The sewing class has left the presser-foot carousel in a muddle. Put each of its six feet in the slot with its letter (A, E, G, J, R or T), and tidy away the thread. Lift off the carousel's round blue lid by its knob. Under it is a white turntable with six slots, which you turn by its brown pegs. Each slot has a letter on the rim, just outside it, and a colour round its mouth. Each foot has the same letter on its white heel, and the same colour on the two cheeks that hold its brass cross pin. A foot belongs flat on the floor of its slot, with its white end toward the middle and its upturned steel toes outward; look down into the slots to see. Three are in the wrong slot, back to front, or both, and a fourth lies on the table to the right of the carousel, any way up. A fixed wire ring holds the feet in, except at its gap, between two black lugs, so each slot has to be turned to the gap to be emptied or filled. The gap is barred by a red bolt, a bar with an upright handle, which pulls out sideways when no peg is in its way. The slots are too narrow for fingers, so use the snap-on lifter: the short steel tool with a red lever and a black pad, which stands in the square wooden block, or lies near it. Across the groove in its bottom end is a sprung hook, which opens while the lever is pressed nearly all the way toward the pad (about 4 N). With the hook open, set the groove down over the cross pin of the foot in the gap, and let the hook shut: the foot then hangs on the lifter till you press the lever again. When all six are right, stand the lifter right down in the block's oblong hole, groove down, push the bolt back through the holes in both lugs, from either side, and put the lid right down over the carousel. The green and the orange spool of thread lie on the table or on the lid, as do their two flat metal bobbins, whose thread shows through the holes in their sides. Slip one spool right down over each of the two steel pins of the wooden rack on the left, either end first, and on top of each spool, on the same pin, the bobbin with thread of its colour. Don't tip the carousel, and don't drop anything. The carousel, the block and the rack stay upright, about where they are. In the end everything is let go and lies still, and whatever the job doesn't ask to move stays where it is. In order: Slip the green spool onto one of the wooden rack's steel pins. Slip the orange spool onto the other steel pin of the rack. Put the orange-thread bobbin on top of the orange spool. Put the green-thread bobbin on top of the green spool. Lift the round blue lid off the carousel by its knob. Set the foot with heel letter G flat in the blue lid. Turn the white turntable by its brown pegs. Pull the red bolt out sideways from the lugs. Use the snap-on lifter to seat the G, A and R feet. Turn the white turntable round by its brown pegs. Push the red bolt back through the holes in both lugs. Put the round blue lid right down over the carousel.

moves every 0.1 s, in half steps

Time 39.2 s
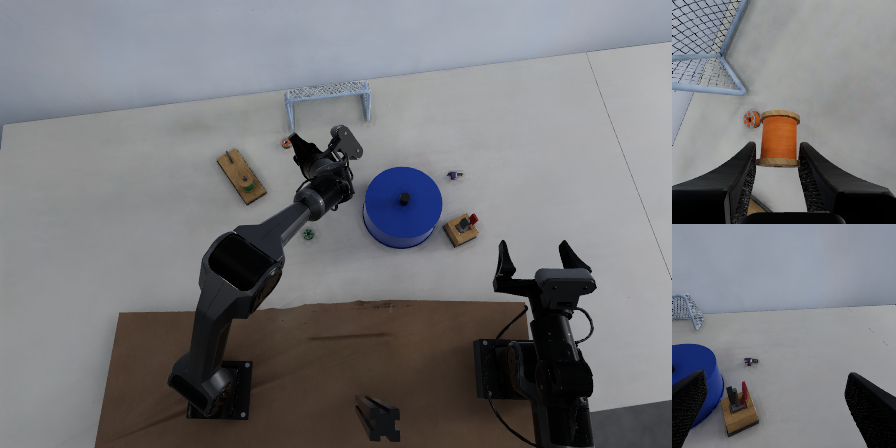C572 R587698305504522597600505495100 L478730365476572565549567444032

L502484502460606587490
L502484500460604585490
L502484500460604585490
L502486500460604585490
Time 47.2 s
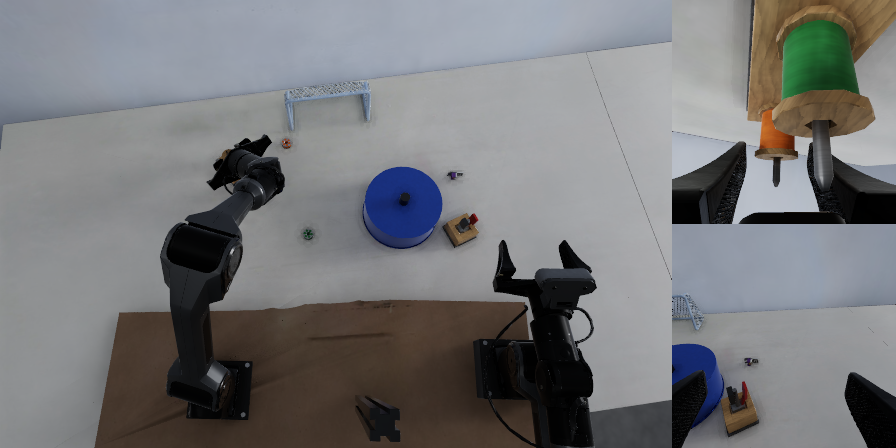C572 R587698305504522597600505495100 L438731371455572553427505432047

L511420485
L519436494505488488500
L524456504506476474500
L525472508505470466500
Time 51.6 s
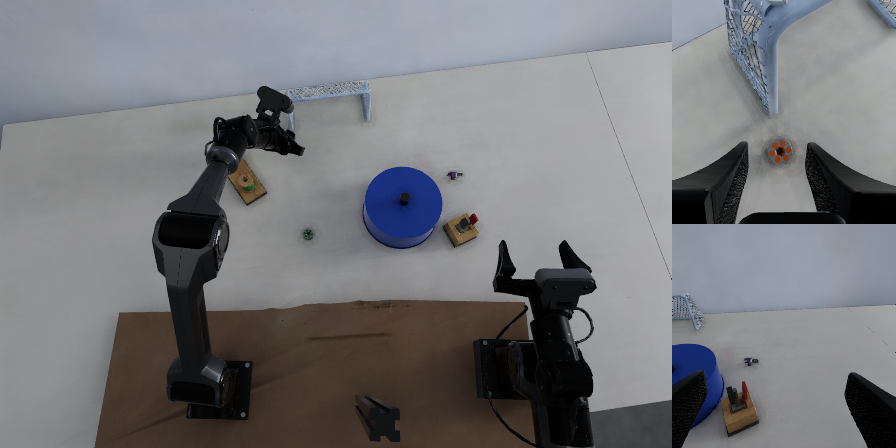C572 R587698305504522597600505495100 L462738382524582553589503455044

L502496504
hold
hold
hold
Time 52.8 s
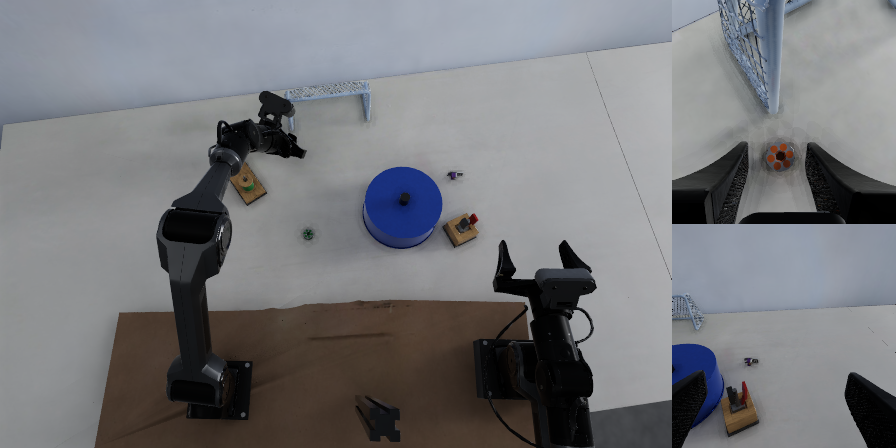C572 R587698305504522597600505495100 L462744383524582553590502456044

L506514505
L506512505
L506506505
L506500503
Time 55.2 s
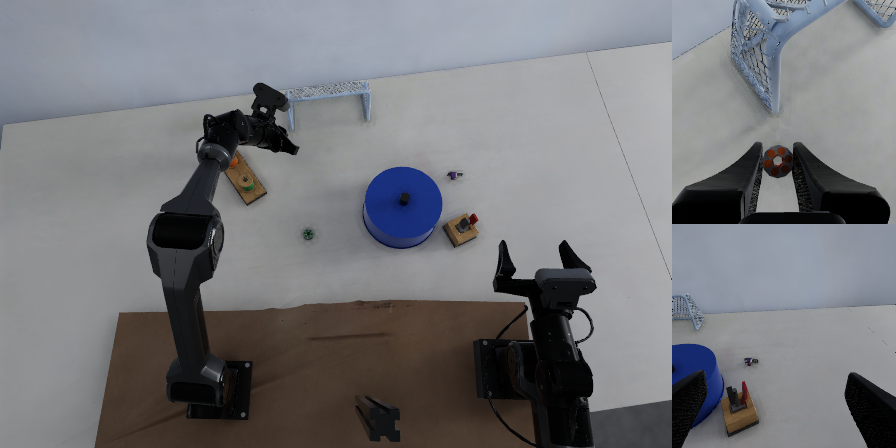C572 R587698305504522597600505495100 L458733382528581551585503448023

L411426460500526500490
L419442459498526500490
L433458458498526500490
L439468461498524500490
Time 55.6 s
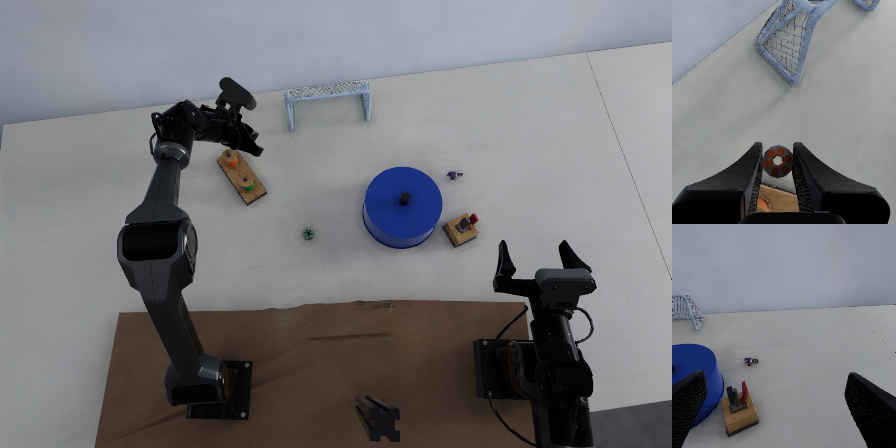C572 R587698305504522597600505495100 L444725377535581547578503437023

L445472465500522500490
L451476468500520500490
L458480472500516500490
L466482477498514500490
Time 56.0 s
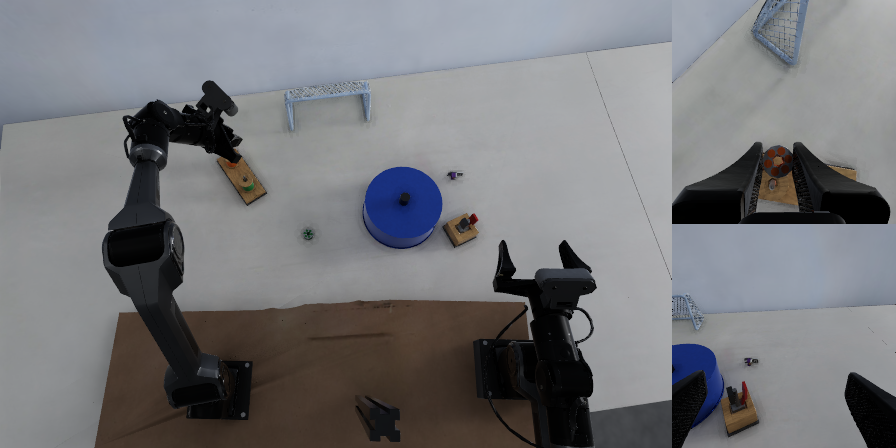C572 R587698305504522597600505495100 L436722374539581543571504430023

L474490482498510500490
L481498484498508498490
L485506485498506498490
L489510485498506498490
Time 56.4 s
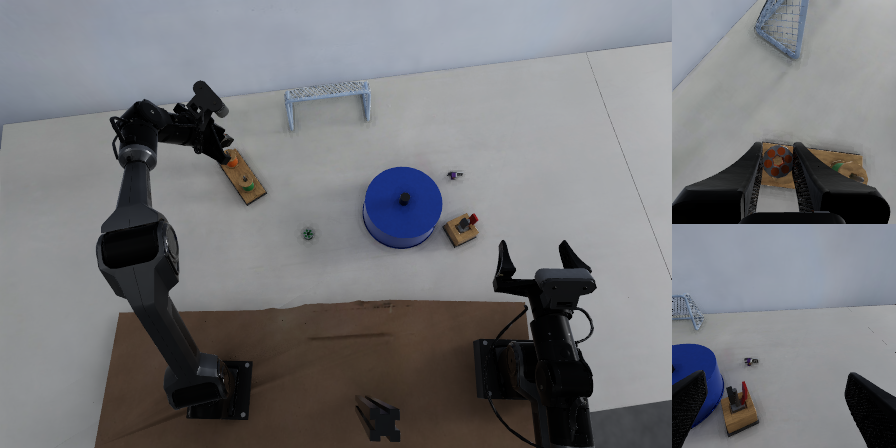C572 R587698305504522597600505495100 L432721373540581543568505427023

L491512485
L495518486494502497490
L495522486494500497490
L499520488494500497490
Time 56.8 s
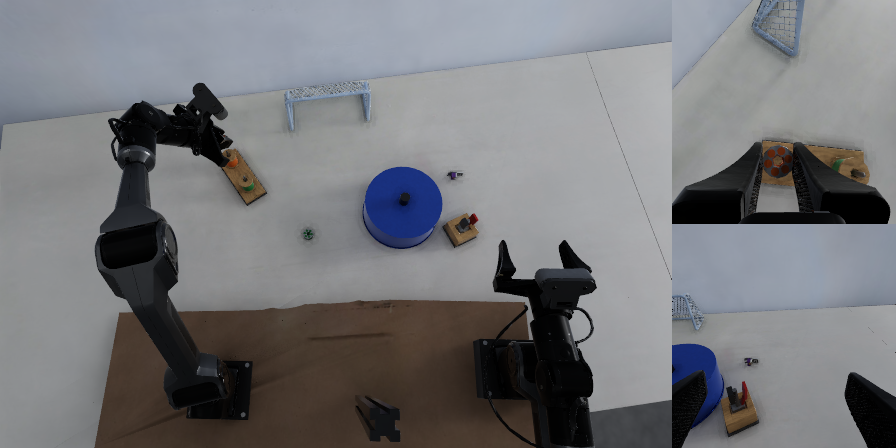C572 R587698305504522597600505495100 L432722373541581542566506425023

L499518488494500495490
L499512490494500495490
L497510490
L499510490
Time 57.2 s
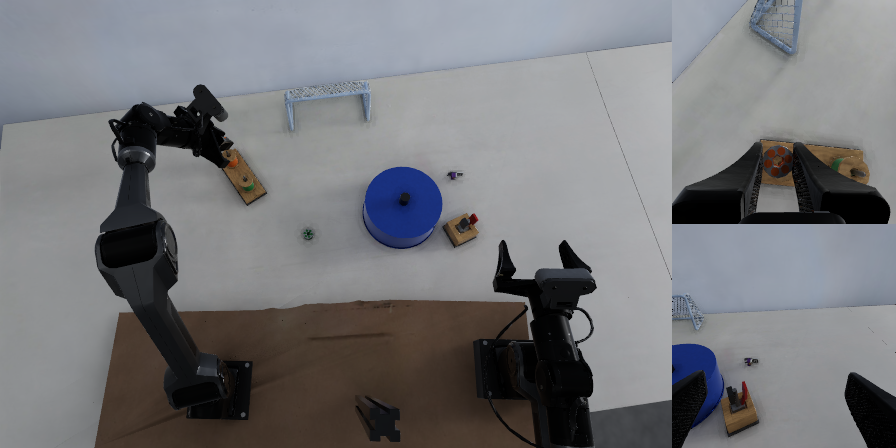C572 R587698305504522597600505495100 L432723372541581542566505425023

L499510490
L499508492
L499506492
L501504494
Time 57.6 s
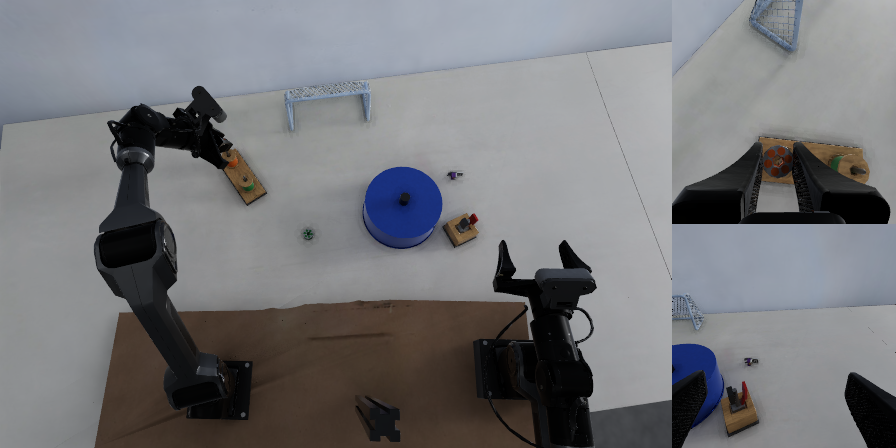C572 R587698305504522597600505495100 L431724372542581541567503426023

L502502496
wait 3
L500496496500500502490
L499494492498500502490
L499498494
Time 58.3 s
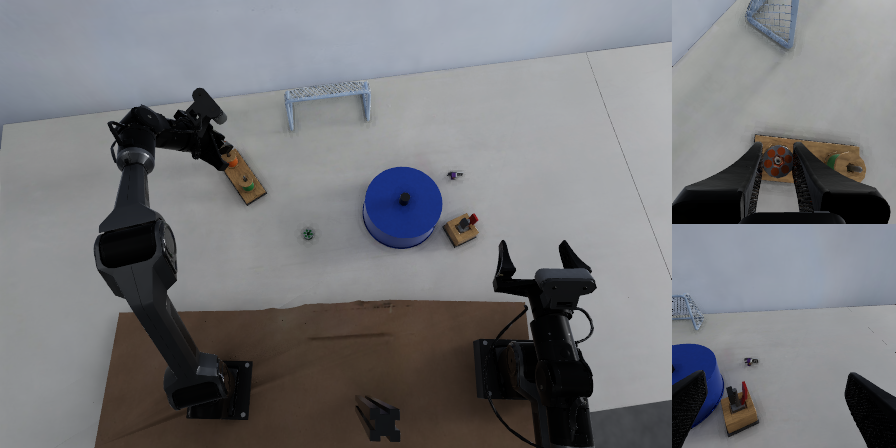C572 R587698305504522597600505495100 L432724371543581540566502425023

L496504498
L496502500
L496506502
L496510502
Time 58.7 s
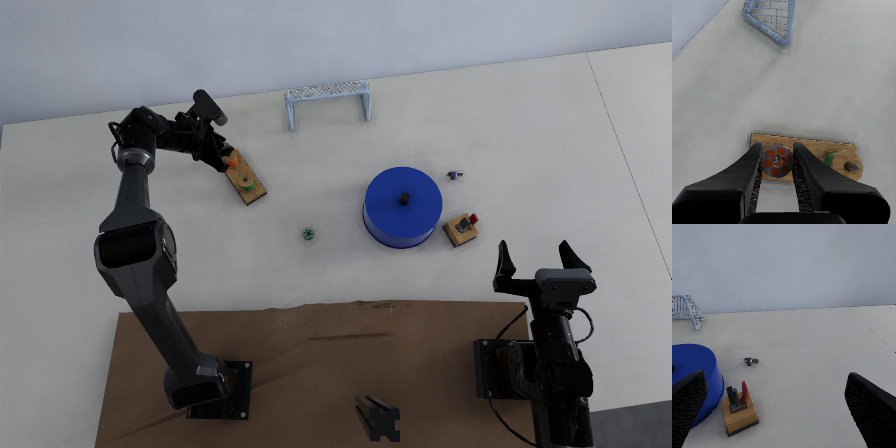C572 R587698305504522597600505495100 L432725370543582539566501425023

L496510502
L496506504
L495502506
L495500508
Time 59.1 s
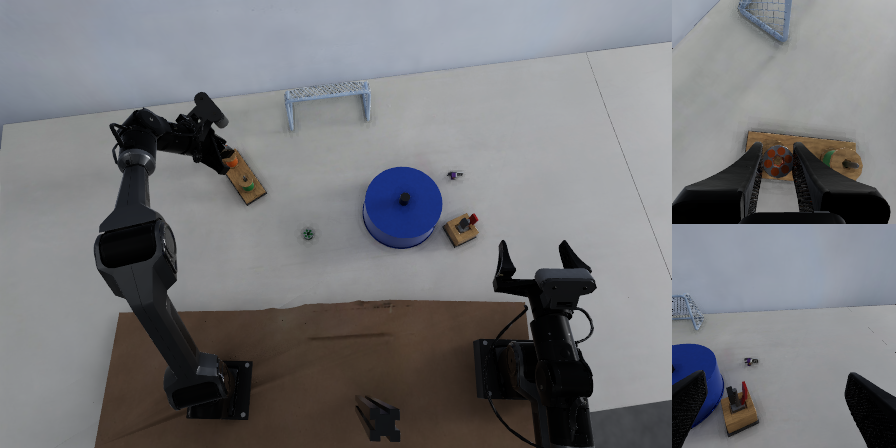C572 R587698305504522597600505495100 L432726369543582538566500425023

L495500508
L495498508
L497498506
L498500504
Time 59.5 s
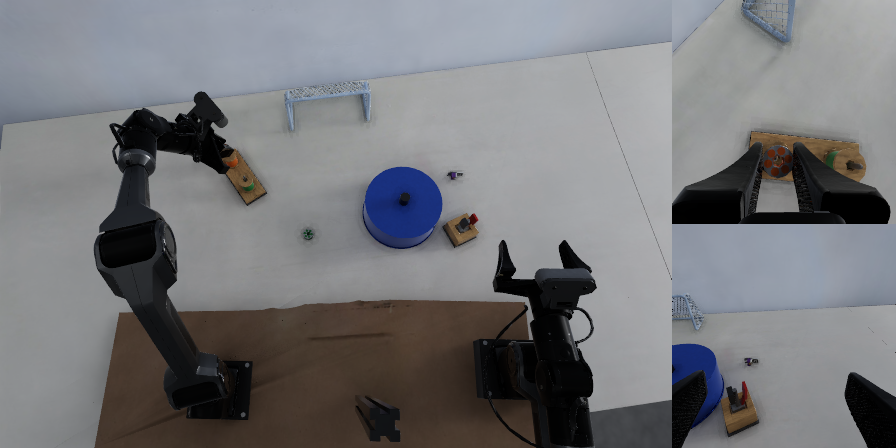C572 R587698305504522597600505495100 L432726370542582539566502425023

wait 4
L500502500
L500506500
L500512500
L500516500
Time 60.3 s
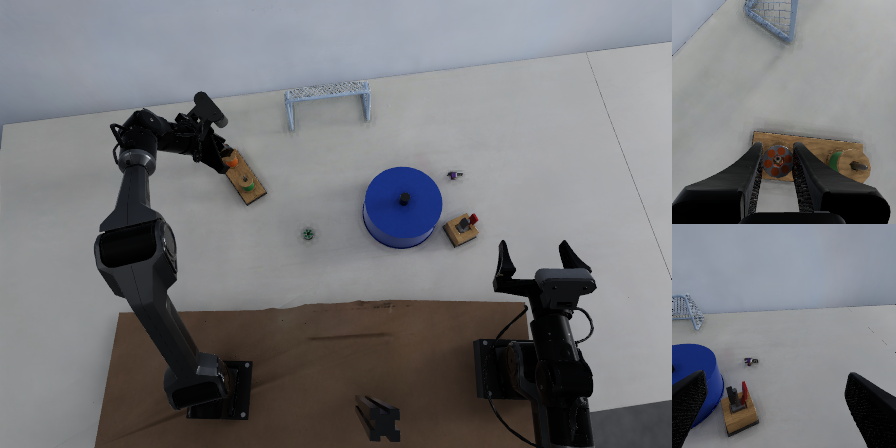C572 R587698305504522597600505495100 L431727370542582540566503425023

L502518500
L502518500
L502516500
L502520500
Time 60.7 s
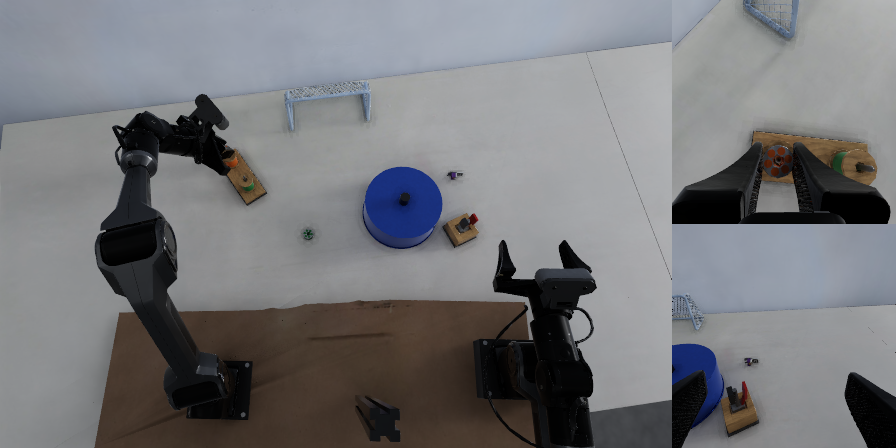C572 R587698305504522597600505495100 L431729371542582540566503425023

L502520500
L502522500
L502514500
L502508500
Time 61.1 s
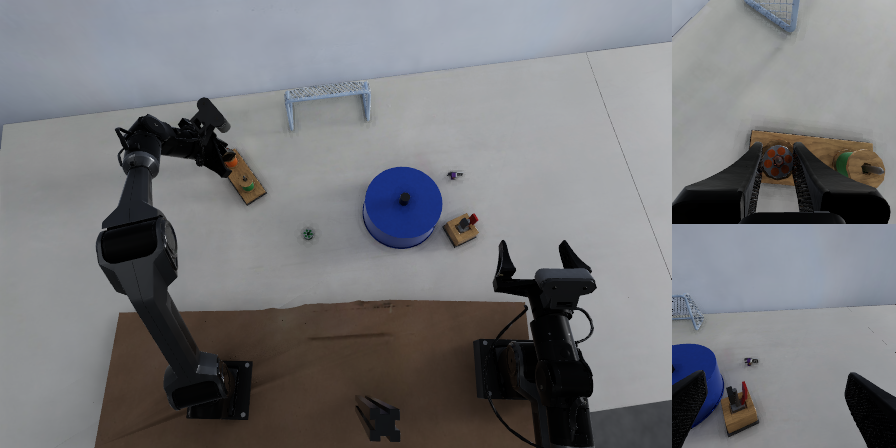C572 R587698305504522597600505495100 L431732371542582540566502425023

L502504500
hold
hold
L502502500500500500516
L502500500500500500516
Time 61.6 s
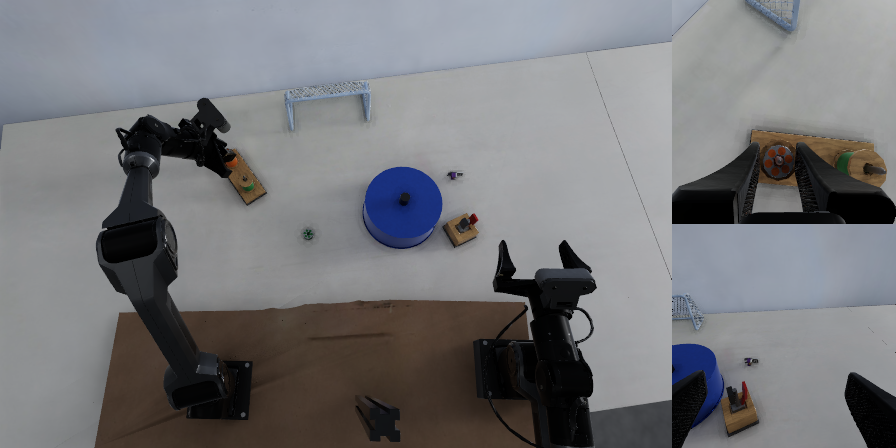C572 R587698305504522597600505495100 L431732371542582540567502426032

L502500500500500500511
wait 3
L499468494
L493436491
L512426475500502502500
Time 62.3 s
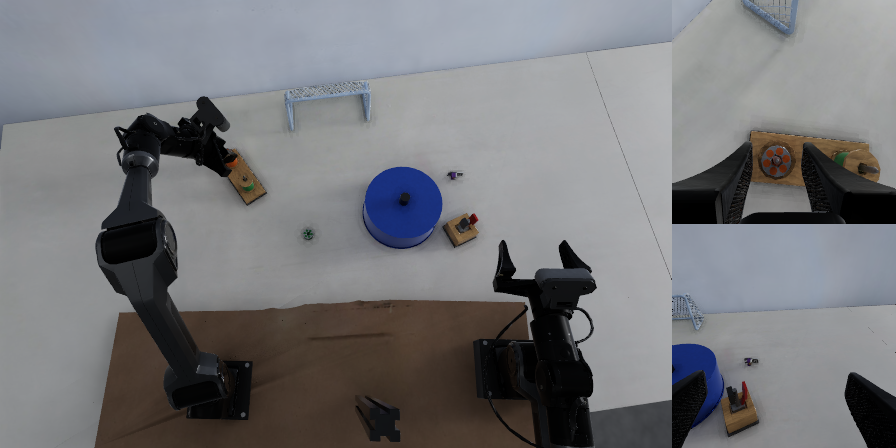C572 R587698305504522597600505495100 L432729370542582540567502425037

L530424460497504506500
L545436450497506508500
L558458439493508509500
L562474433493508509500
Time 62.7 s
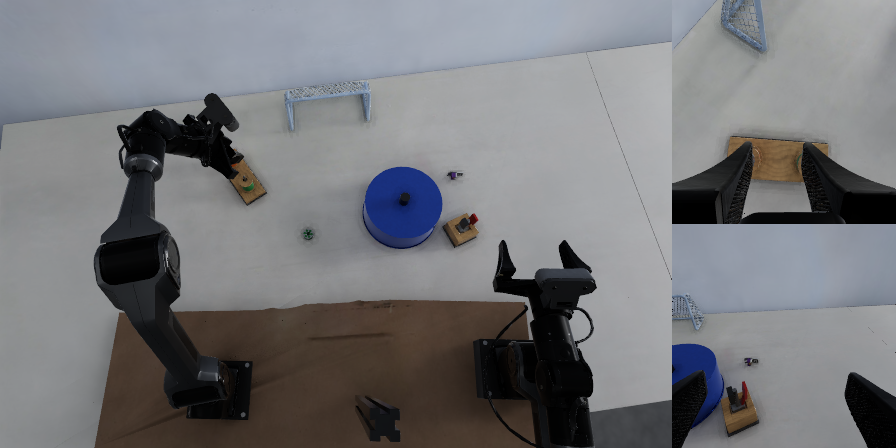C572 R587698305504522597600505495100 L440720363541583537564503423037

L560480433493508509500
L560490435493508509500
L557496441495506510500
L555502443497506512500
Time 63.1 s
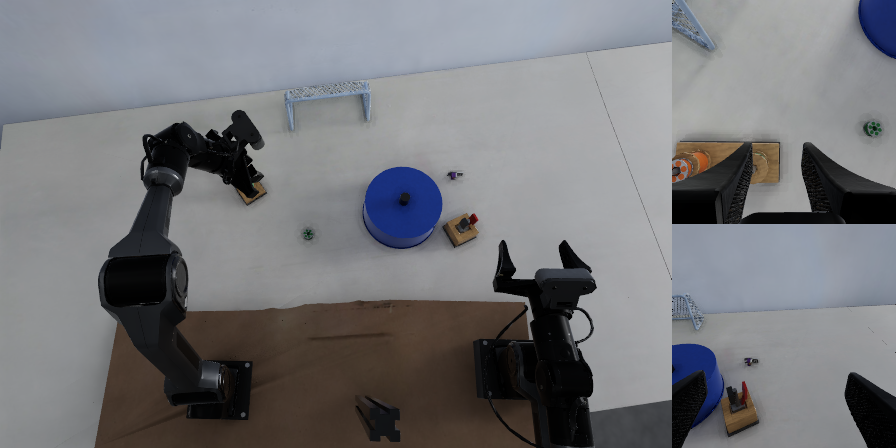C572 R587698305504522597600505495100 L451719352539587530559501419037

L555506443497506512500
L555508445497506512500
L555510445499506510500
L553518446499506510500
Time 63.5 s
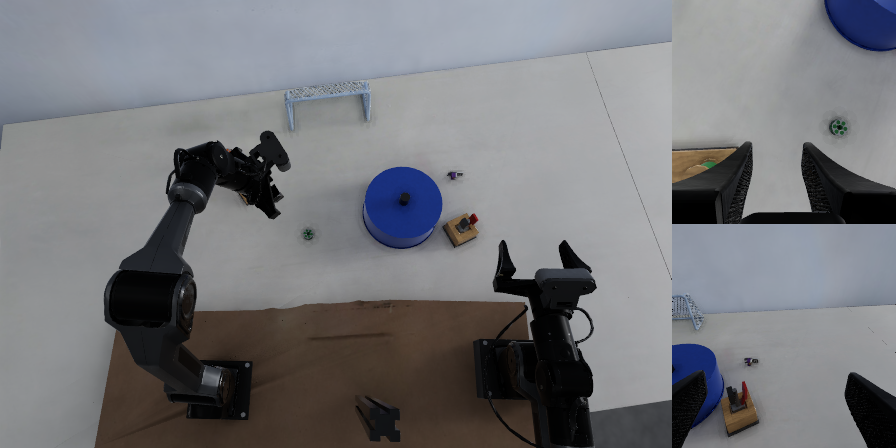C572 R587698305504522597600505495100 L462721342536590525554502416037

L551524448499506510500
L551528450499504510500
L546534456499504508500
L539536463499504508500
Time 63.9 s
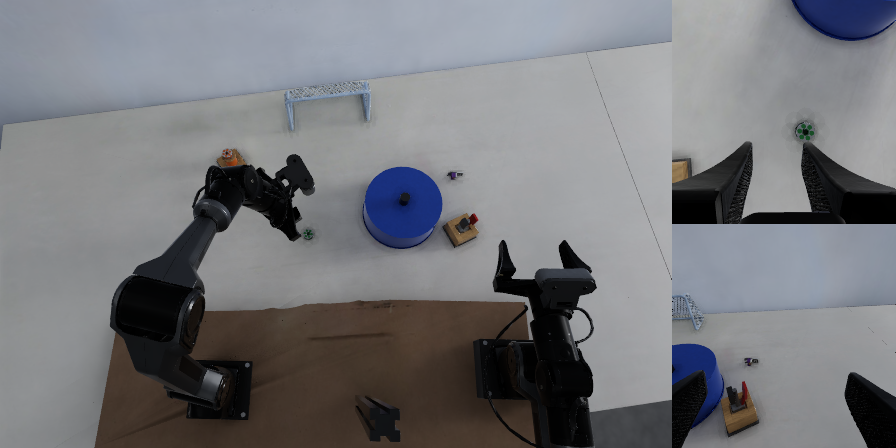C572 R587698305504522597600505495100 L471727333533592521551502414037

L531532473501502506500
L524528480501502506500
L515522485
L511520491
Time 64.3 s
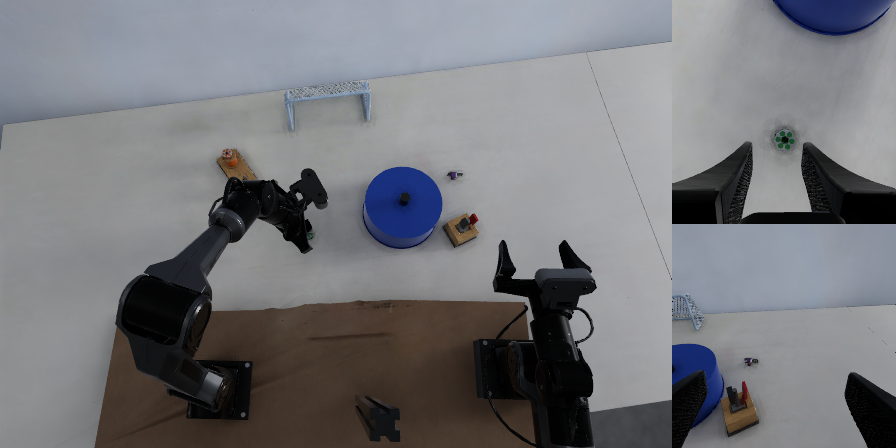C572 R587698305504522597600505495100 L476732329532593521549503413037

L507522495
L504522496
L504520496500500504500
L504518496
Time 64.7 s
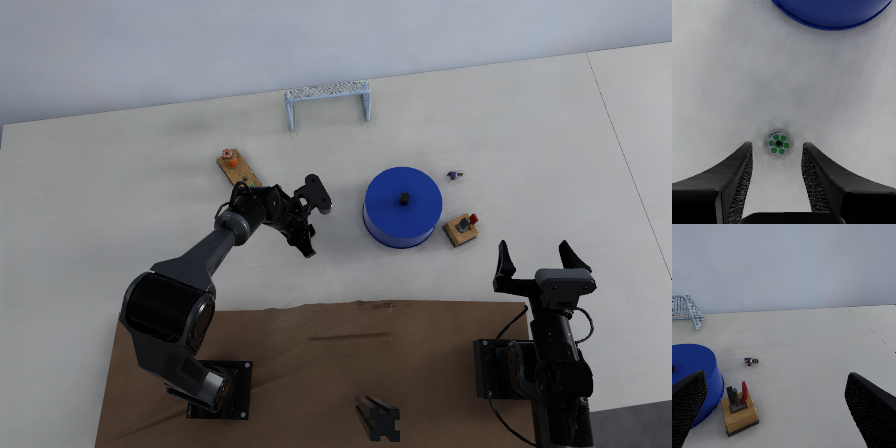C572 R587698305504522597600505495100 L477735327531593521549503413037

L502514498
L498514502
L498516504
L498514504
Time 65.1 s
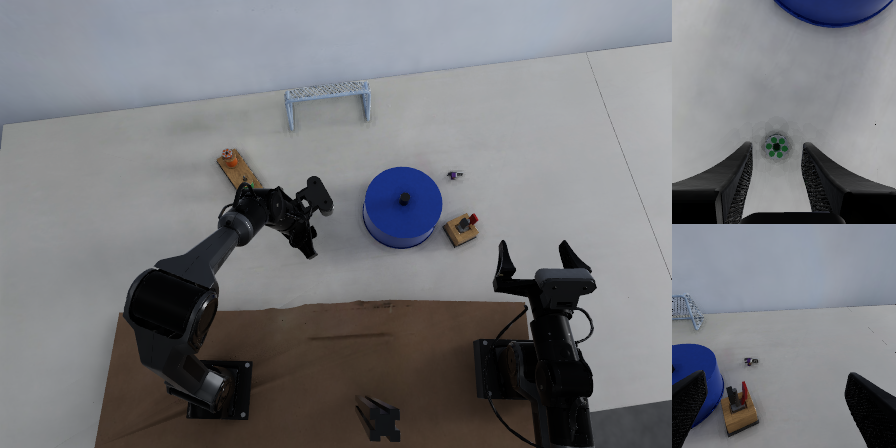C572 R587698305504522597600505495100 L478737327530593520549503413037

L498508502
L498504502
hold
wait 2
L500516502
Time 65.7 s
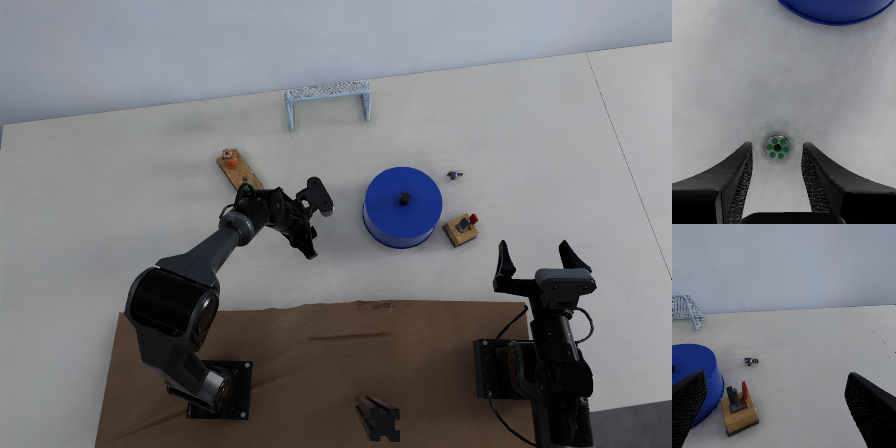C572 R587698305504522597600505495100 L478738328530593521549503413037

L502526500
L504530500
L504526500
L506516503
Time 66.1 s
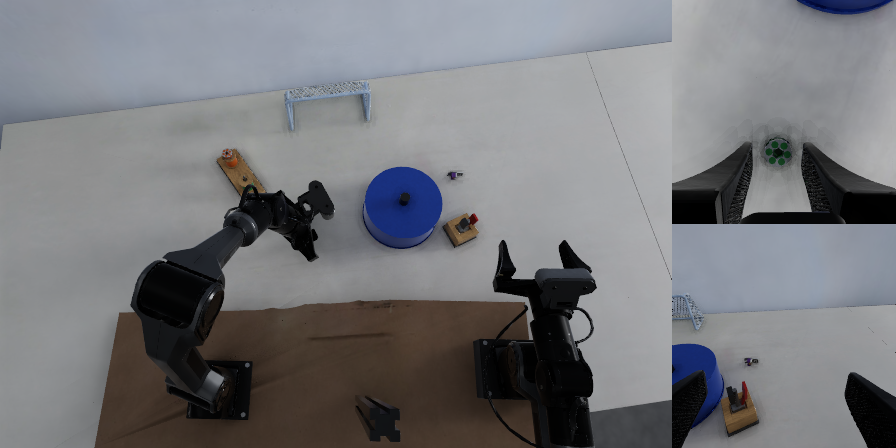C572 R587698305504522597600505495100 L478742328529593520549504413037

L504514502
L504514502
L504516500
L504512500
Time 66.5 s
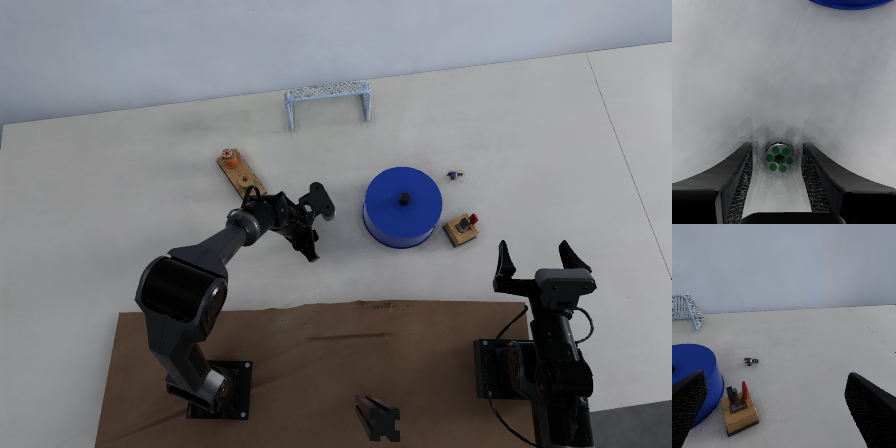C572 R587698305504522597600505495100 L478745328529593521549504413037

L504508500
L502508500
L502506500
hold
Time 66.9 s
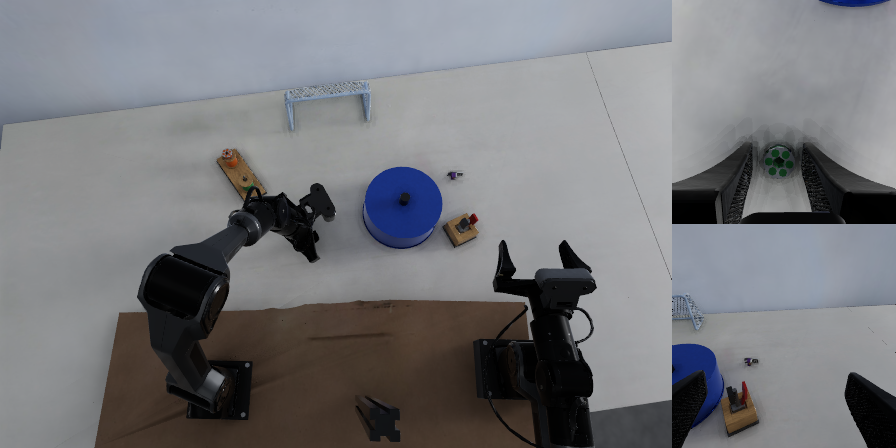C572 R587698305504522597600505495100 L478746328529593521549504413037

hold
hold
hold
L500500500500502500474
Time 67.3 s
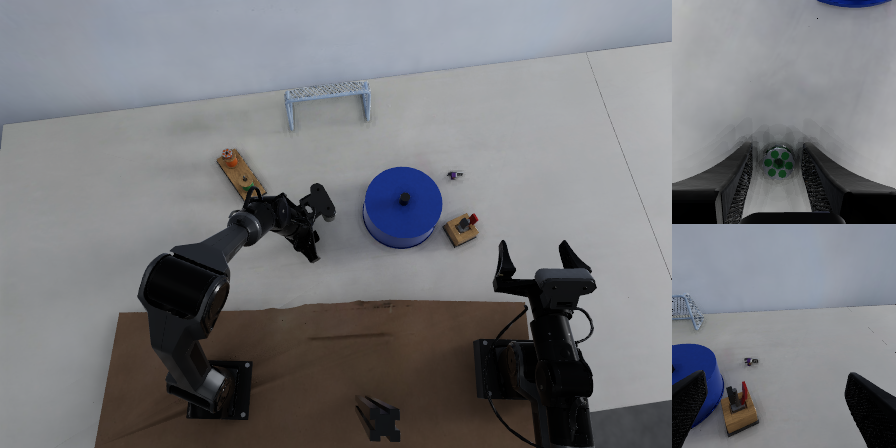C572 R587698305504522597600505495100 L478746328530593521549504413032

L500500500500502500474
L500500500500502500486
L500500500500500500490
L500500500500500500490
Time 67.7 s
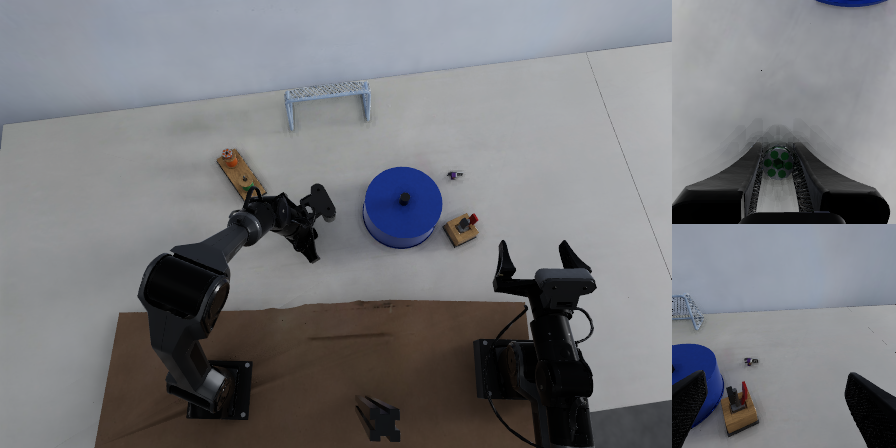C572 R587698305504522597600505495100 L478746328530593521548504413022

L500500500498500500490
L500482500
L500464500
L483438515500494500490
L465414531502488500490
L441408551504480500490
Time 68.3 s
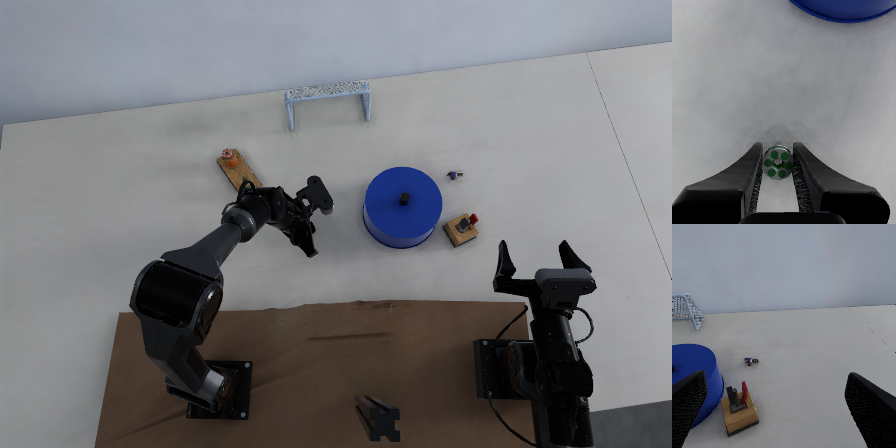C572 R587698305504522597600505495100 L476738330530593520551502414022

L422412561504476500490
L420428559502474500490
L425440556502476502490
L434450548502480502490
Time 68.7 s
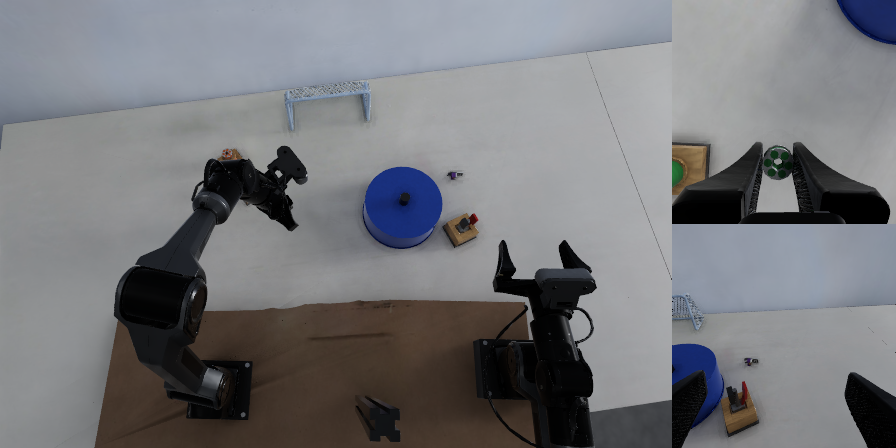C572 R587698305504522597600505495100 L464728339527593525563503422022

L434456546502480502490
L432462548500478502490
L436468545498480502490
L434478544498480502490
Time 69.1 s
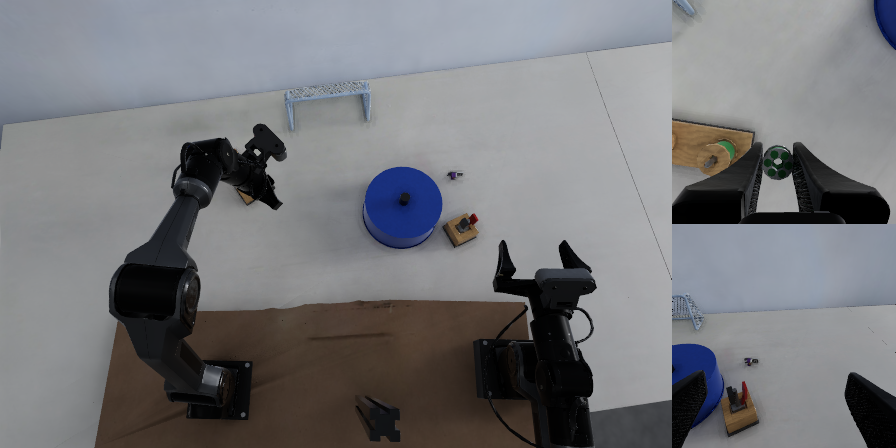C572 R587698305504522597600505495100 L455722347524593528571503429022

L440484539500482502490
L447488535500484502490
L453490530500486502490
L462490525500488502490
